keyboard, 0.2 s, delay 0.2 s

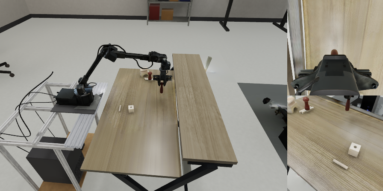R 99 569 807, -1 100 0, -100 -1 4, 17. Camera 671, 0 63 78, 100 1 0

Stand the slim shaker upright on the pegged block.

> a23 r3 s11 x17
